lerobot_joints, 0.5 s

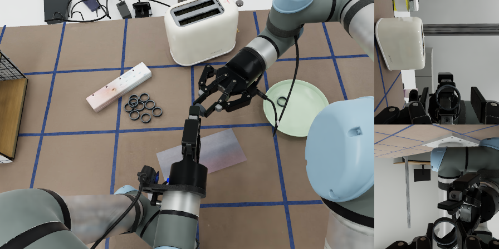R joints 91 -47 65 -21 -42 -358, 487 -31 247, -69 72 0, -72 -69 0, 31. L joints -131 -127 -126 74 119 -92, 465 -13 249, 99 -14 0, 0 1 100, 54. Camera 181 -21 813, 42 4 -90, -3 -100 -6
{"right_j1.pos": 91.5, "right_j2.pos": -47.2, "right_j3.pos": 65.0, "right_j4.pos": -21.4, "right_j5.pos": -42.4, "right_j6.pos": -358.0, "right_grip.pos": 36, "left_j1.pos": -131.0, "left_j2.pos": -127.1, "left_j3.pos": -125.8, "left_j4.pos": 74.1, "left_j5.pos": 118.9, "left_j6.pos": -92.2, "left_grip.pos": 62}

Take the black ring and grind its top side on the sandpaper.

{"right_j1.pos": 91.4, "right_j2.pos": -47.2, "right_j3.pos": 65.0, "right_j4.pos": -21.4, "right_j5.pos": -42.4, "right_j6.pos": -358.0, "right_grip.pos": 0, "left_j1.pos": -130.4, "left_j2.pos": -127.8, "left_j3.pos": -125.1, "left_j4.pos": 74.4, "left_j5.pos": 118.1, "left_j6.pos": -92.2, "left_grip.pos": 16}
